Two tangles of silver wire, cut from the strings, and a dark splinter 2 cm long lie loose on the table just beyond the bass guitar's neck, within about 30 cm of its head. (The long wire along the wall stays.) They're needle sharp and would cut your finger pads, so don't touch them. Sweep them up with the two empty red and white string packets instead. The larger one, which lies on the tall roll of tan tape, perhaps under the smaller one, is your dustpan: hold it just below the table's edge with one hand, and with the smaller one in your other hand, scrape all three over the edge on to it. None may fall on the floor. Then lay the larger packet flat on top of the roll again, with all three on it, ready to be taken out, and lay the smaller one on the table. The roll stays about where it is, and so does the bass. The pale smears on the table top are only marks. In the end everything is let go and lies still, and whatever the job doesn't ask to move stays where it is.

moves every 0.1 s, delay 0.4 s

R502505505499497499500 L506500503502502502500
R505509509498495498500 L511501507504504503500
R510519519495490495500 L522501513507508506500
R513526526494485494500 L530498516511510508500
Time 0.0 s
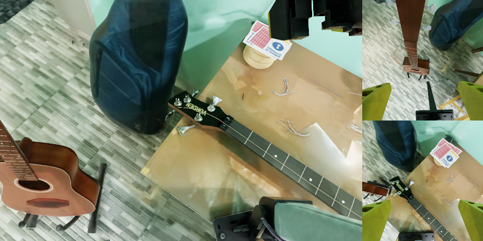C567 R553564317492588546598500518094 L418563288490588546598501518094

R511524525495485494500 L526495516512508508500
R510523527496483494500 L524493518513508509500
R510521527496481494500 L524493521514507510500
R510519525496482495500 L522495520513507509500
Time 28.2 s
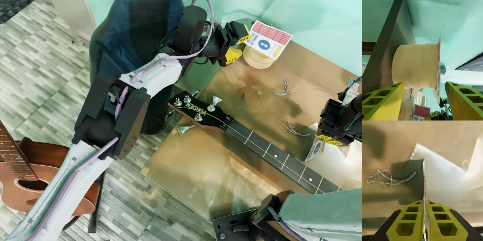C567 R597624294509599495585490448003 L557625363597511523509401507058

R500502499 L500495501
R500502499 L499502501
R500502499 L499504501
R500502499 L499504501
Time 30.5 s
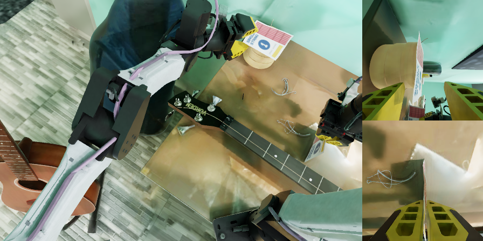C567 R597624294509599495585490448003 L558617362597508524508400503050

R500502499 L500503500499500500482
R500502499 L500503500499500500485
R500502499 L500503500499500500488
R500502499 L500503500499500500491
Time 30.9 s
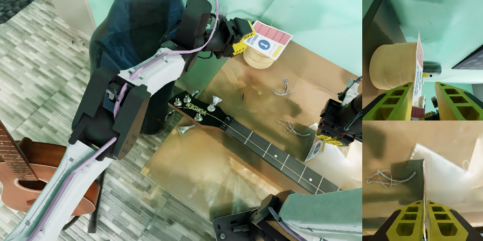C567 R597624294509599495585490448003 L558617362597508524508400503026

R500502499 L500503500
R500502499
R500502499
R500502499
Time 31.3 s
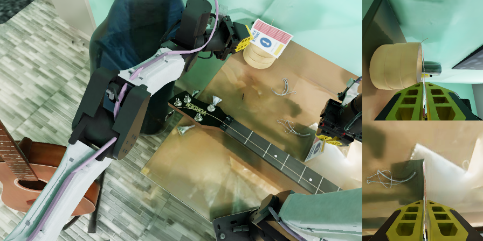C567 R597624294509599495585490448003 L558617362597508524508400503002

R500502499
R500502499
R500502499 L500493500
R500502499 L500486500
R500502499 L489481501
R500502499 L478477501
R500502499 L465477501501500499500
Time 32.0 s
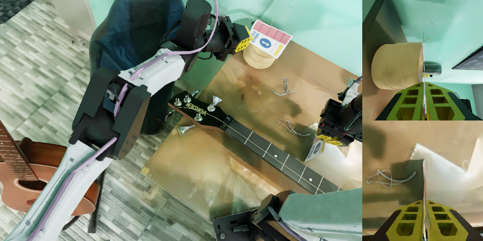C567 R597624294509599495585490448003 L558618362597508524508400504001

R500502499 L454477503502500498500
R500502499 L456477505503499497500
R500502499 L455477505504499496500
R500502499 L457476503504500496500
L463475500504500497500
R500502499 L461478499504500497500
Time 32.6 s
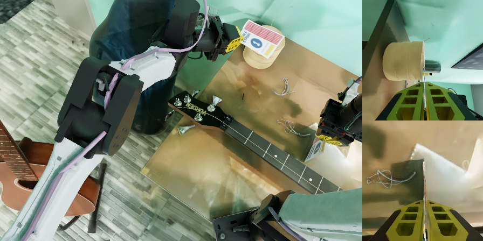C567 R597624294509599495585490448003 L547618362597509524507400506001

R500502499 L459482497504500497500
R500502499 L464483496504501497500
R500502499 L466491492504501497500
R499502499 L467498489504501497500
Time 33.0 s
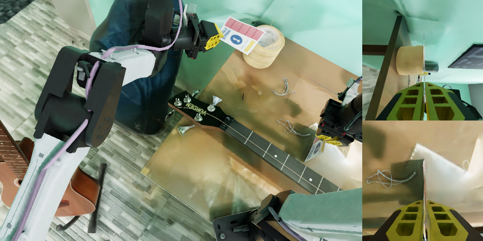C567 R597624294509599495585490448003 L537618363597506525505400505001

R500502499 L474494487505501497500
R500502499 L476492486507502496500
R500502499 L477494486509502496500
R500502499 L479494487509502497500
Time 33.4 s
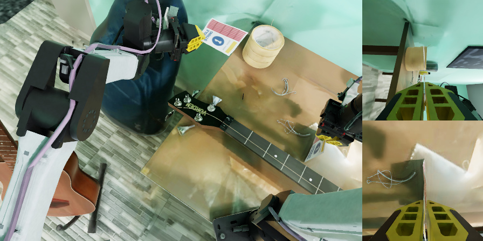C567 R597624294509599495585490448003 L523624362596506527504400508001

R500502499 L480503487508501497500
R500502499 L483510487506501498500
R500502499 L487514487505501498500
R500502499 L491520488
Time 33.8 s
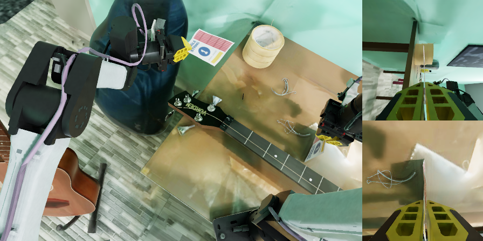C567 R597624294509599495585490448003 L516629359596503527502400506001

R499502499 L494520490
R500502499 L496517491
R500502499 L496512493
R500502499 L496509494
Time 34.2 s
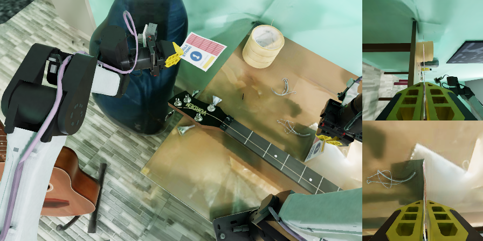C567 R597624294509599495585490448003 L512632356596500527500400502001

L496507495
R500502499 L498506495
R499502499 L500506494
R500502499 L502505493
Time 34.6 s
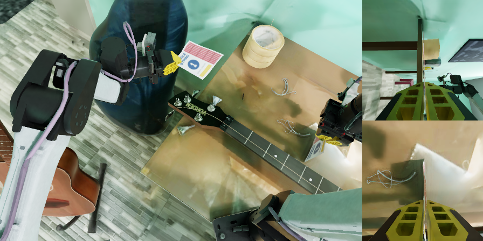C567 R597624294509599495585490448003 L511637355597500526499400501001

R500502499 L503505493
R500502499 L502504494
R499502499 L500504496
R500502499 L500503496
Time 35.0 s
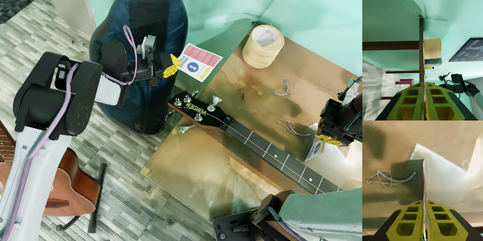C567 R597624294509599495585490448003 L511639354597499526499400501001

R500502499 L500503496
R500502499 L500503496
R500502499 L500503496
R500502499 L501502497
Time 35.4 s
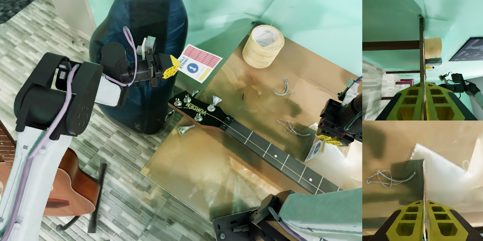C567 R597624294509599495585490448003 L511640353597499526499400500001

R500502499
R500502499
R500502499
hold
R500502499
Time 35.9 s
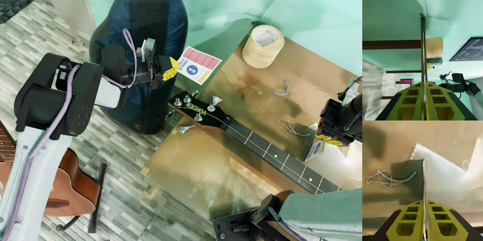C567 R597624294509599495585490448003 L511641352597500526499400501001

hold
R500502499
R499502499
hold
R500502499
R500502499
R500502499 L502499499500500500507
R500502499 L504499499
R500502499 L507498498
R500502499 L509497498
R500502499 L509497498
R500502499 L508497498
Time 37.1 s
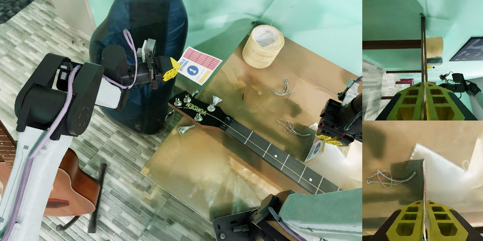C567 R597624294509599495585490448003 L512641352597500526499400501001

R500502499 L507497498501501500500
R500502499 L508496498
R500502499 L508496498
R500502499 L507496498
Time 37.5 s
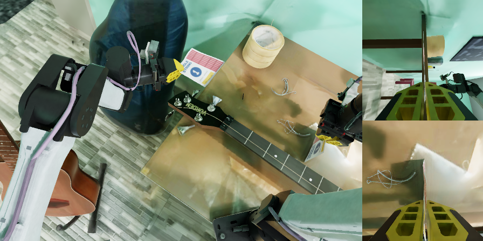C567 R597624294509599495585490448003 L514641351596500526499400502001

R500502499 L507496497
R500502499 L506496497
R500502499 L506496497
R500502499 L506496497
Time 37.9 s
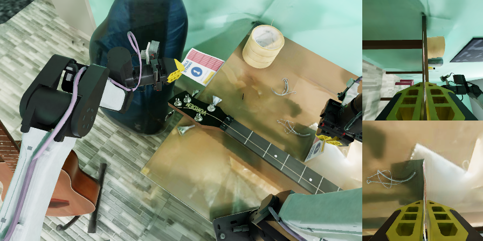C567 R597624294509599495585490448003 L514642352596500528499400502001

R500502499 L506496497
R500502499 L506496497
R500502499 L506496497
R500502499 L505496497
R500502499 L505496498
L505496498
R500502499 L505496498
R500502499 L504497497
R500502499 L504497497
R492503504499504500490 L504497497
R485505510499508500498 L504497497
R474506519500513501499 L504497497
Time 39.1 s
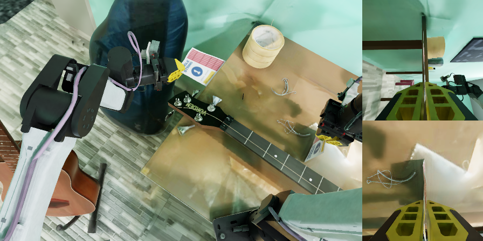C567 R597624294509599495585490448003 L515642352596500528500400501001

R466506526501517503499 L504497497
R463506529503517506499 L504497498
R459506535505517508499 L504497498
R456506539506517510499 L503497498
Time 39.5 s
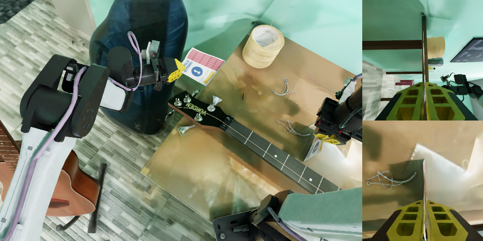C567 R596624294513599492583485446002 L515642352596500528500400501001

R456506540507515511499 L503497497
R454505544508514512499 L504497497
R453505546509513512499 L503497497
R455505546509511512499 L503497497
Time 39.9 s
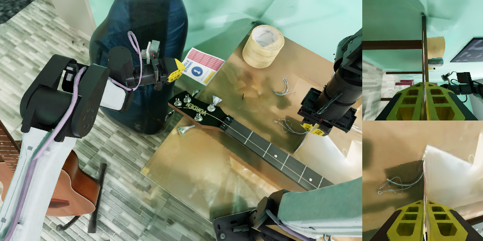C567 R589624301519597486574476437002 L515642352596500528500400501001

R455506548509508512499 L503497497
R455506550508507512499 L503497497
R457506550509505512499 L503497497
R455506551509503512499 L503497497
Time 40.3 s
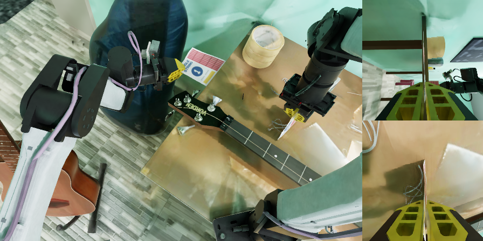C567 R580624309518597484568476431002 L515642352596500528500400501001

R454507552509501511499 L503497497
R458507549509500511499 L503497497
R457507549508498511499 L503497497
R456508550508496511499 L503497497
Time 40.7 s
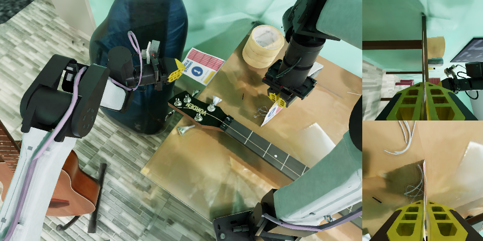C567 R572624317518597483566476429002 L515642352596500528500400501001

R462508544508496511499 L503497497
R460509543508494510499 L503497497
R458509543507493510499 L503497497
R453509548507489510499 L503497497
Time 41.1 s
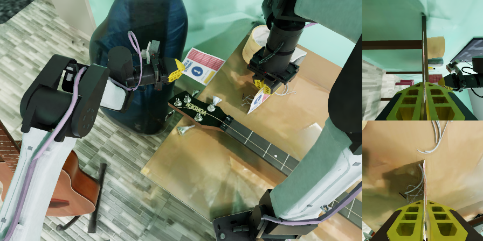C567 R564624326517597484567477430002 L515642352596500528500400501001

R450509548507487510499 L503497497
R450510544506488511499 L503497497
R450510542505489510499 L503497497
R448510541505492510499 L503497497
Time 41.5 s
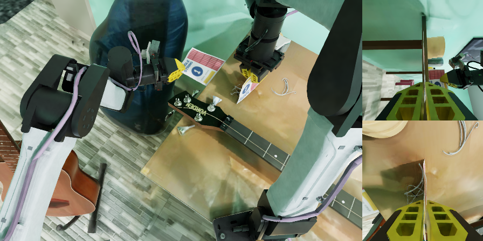C567 R557624334517597486572477434002 L515642352596500528500400501001

R446510540504495509499 L503497497
R456511531504497509499 L503497497
R469503520504499510499 L503497497
R500500500500500500499 L503497497
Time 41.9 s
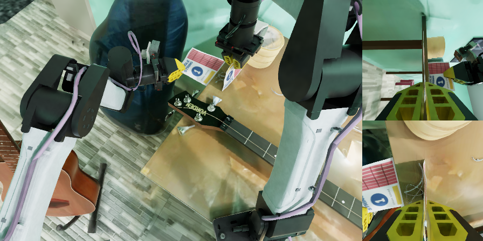C567 R546624344518598489579479442002 L515642352596500528500400501001

R500500500500500500499 L503497497
R504500496 L503497497
R504500496 L503497497
R504500496 L503497497
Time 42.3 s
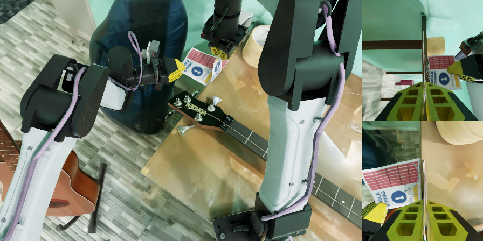C567 R539624350517598493582482445002 L515642352596500528500400501001

R504500496 L503497497
R506493495498500501499 L503497497
R508486494499500504499 L503497497
R517478488499500507499 L503497497
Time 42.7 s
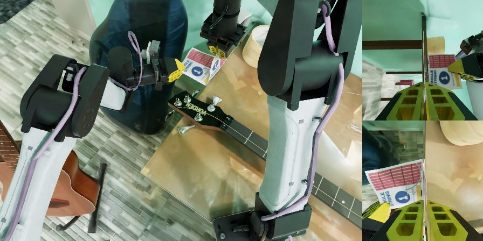C567 R538624351516599494582483445002 L515642352596500528500400501001

R526470481500500509499 L503497497
R536468474500500508499 L503497497
R539469473501499506499 L503497497
R530474479503498505499 L503497497
R528479482503495504499 L503497497
R531481484504494504499 L503497497
R530482486504494504499 L503497497
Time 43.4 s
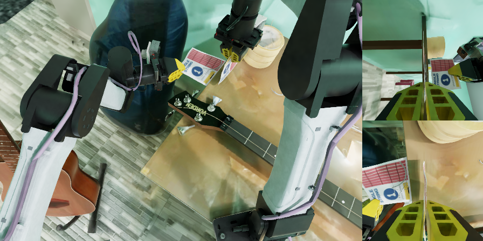C567 R547621345510599491581486443002 L515642352596500528500400501001

R535481490504491504499 L503497497
R537480494504487504499 L503497497
R537482495504485504499 L503497497
R539483496503482503499 L503497497
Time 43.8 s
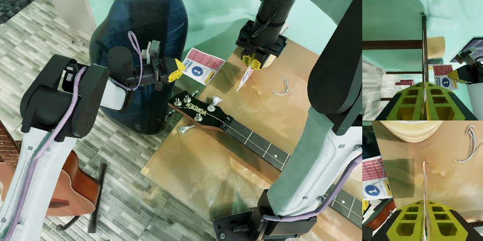C567 R557617337508599491582488444002 L515642352596500528500400501001

R540482498503479503499 L503497497
R536482500503479502499 L503497497
R538480503503478502499 L503497497
R540480504503477502499 L503497497
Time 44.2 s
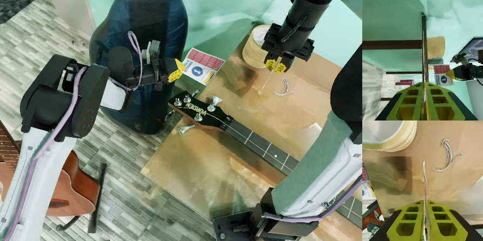C567 R571615334507599492587490451002 L515642352596500528500400501001

R538482503502478502499 L503497497
R536488501500480502499 L503497497
R529492499499481502499 L503497497
R524493499499483502499 L503497497
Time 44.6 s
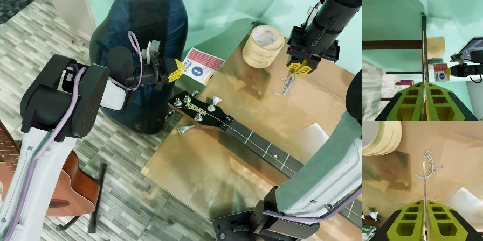C567 R584612334507600496594492466002 L515642352596500528500400501001

R520492500499485502499 L503497497
R517492501500488502499 L503497497
R513493501500490502499 L503497497
R511494499500492502499 L503497497
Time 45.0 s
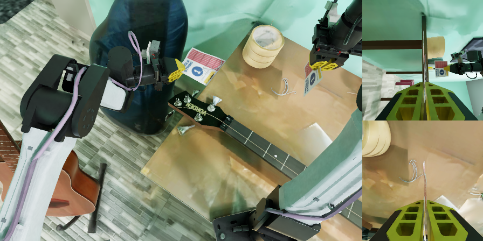C567 R595610334507600497598492481002 L515642352596500528500400501001

R510493500500493502499 L503497497
R511493501500494502499 L503497497
R511493501501494502499 L503497497
R510494500501495502499 L503497497
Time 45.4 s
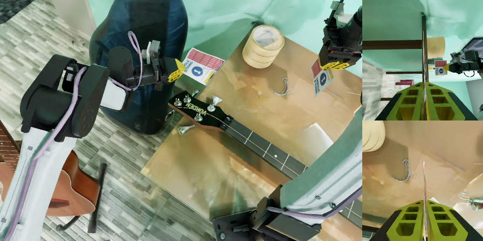C567 R599609334507600497599493489002 L515642352596500528500400501001

R506495499500496502499 L503497497
R504495501500497502499 L503497497
R502495501501497502499 L503497497
R502495501 L503497497
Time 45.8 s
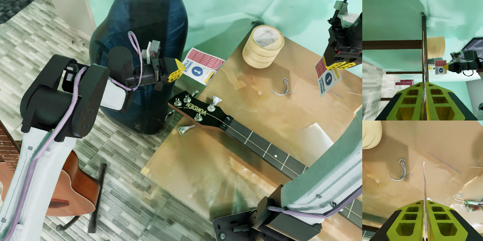C567 R602609334507600497600493494002 L515642352596500528500400501001

R501494501 L503497497
R501494501 L503497497
R502495501 L503497498
R501497500 L503497497
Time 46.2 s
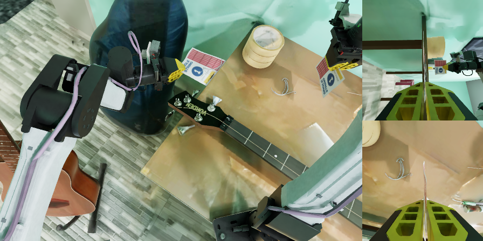C567 R603609334507600497600493496002 L515642352596500528500400501001

L503497497
R498501500 L503497497
R498501501 L503497498
L503497497
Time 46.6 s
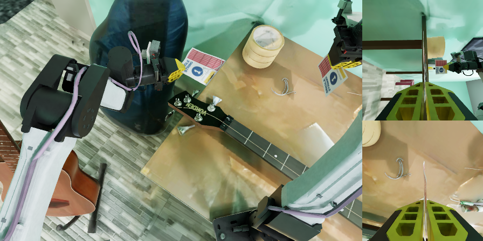C567 R604607334507600498600493497002 L515642352596500528500400501001

L503497498
L503497497
L503497497
L503497497
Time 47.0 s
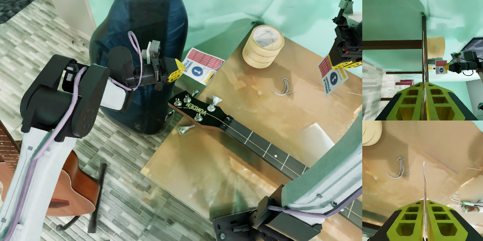C567 R603607334506600498600494497002 L515642352596500528500400501001

R498506502500501499499 L503497497
R496512502500501498499 L503497497
R493525503500501497499 L503497497
R489536504500501495499 L503497498
R490537506501501495499 L503497497
R495533508503501493499 L503497497
R502524508505502493499 L503497497
R505521506504502494499 L503497497
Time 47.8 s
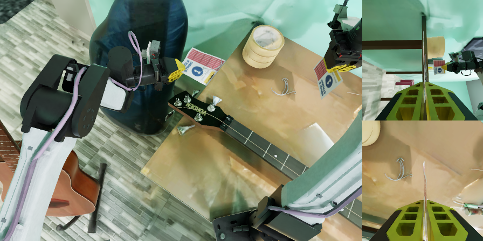C567 R601615333505600495600495497002 L515642352596500528500400501001

R505511505503501495499 L503497497
R505509504502501496499 L503497497
R502509504502501496499 L503497497
R499509505502501496499 L503497498
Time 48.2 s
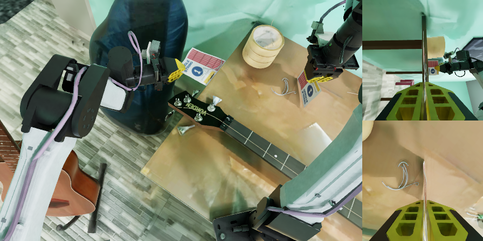C567 R598623334506600496600494498002 L515641352596500528500400501001

R488509505502500496499 L503497497
R478509505502500496499 L503497497
R465509505502500497499 L503497497
R453509505 L503497498
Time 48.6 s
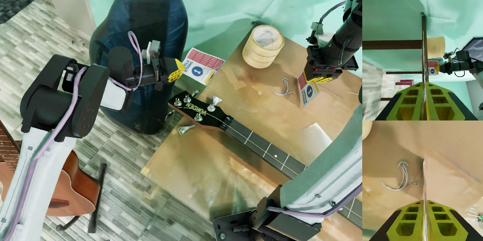C567 R598624334507600496600493497002 L515641352596500528500400501001

R453508503 L503497497
R451508501501501503499 L503497497
R448507499501504504499 L503497498
R454507497500505505499 L503497497
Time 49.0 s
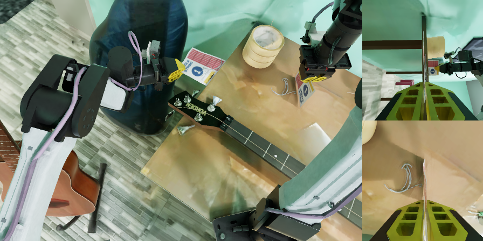C567 R594624335513599497599486497002 L515641352596500528500400501001

R450506497500507506499 L503497497
R448506497500509506499 L503497497
R457506495499508506499 L503497497
R454506496499511506499 L503497497
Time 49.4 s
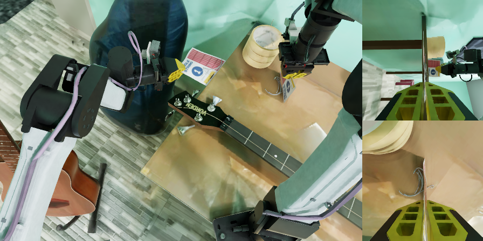C567 R581624338517599499599483497002 L515641352596500528500400501001

R454506497499514506499 L503497497
R450506500499517506499 L503497497
R449507503499519506499 L503497497
R455507505499522505499 L503497497
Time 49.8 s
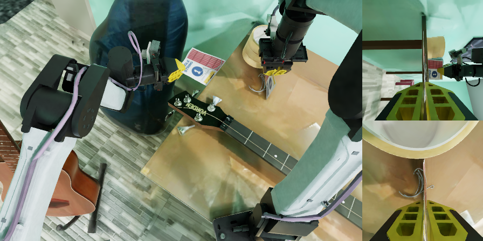C567 R571624339517599499598483493002 L515641352596500528500400501001

R459507506499524504499 L503497497
R460507509499527504499 L503497497
R460506511499528504499 L503497497
R463506512499526504499 L503498497
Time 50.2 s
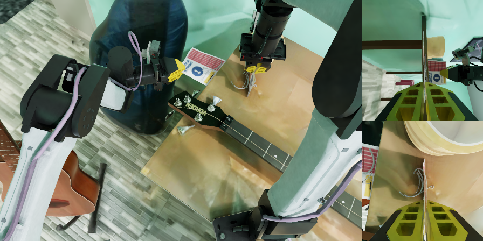C567 R558624340515599498597485481002 L515641352596500528500400501001

R465505511500523503499 L503497497
R467505512500516503499 L503497497
R467505513500511503499 L503497498
R469503514500506503499 L503497497
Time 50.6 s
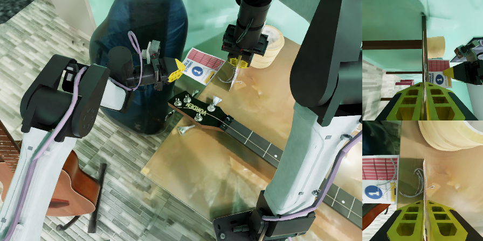C567 R549624344514599494590485459002 L515641352596500528500400501001

R470501513500504503499 L503497497
R482488506502503505499 L503497497
R494473498503502507499 L503497497
R516463484504502508499 L503497497
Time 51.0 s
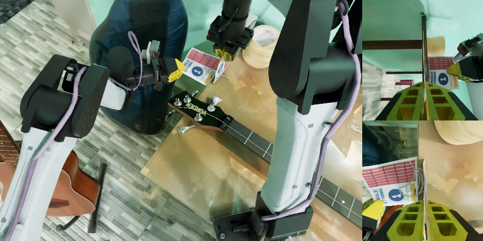C567 R539624350511599493583487446002 L515641352596500528500400501001

R531454476507502508499 L503497497
R537454475508502507499 L503497497
R532461482509500506499 L503497497
R516478492507498504499 L503497497
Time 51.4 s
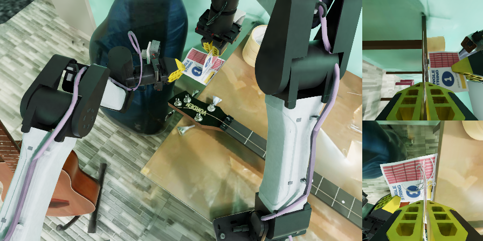C567 R533624352505600494584493446002 L515641352596500528500400501001

R505492496503497502499 L503497498
R499497498502497500499 L503498497
R499497499 L503497497
R500497499 L503497497
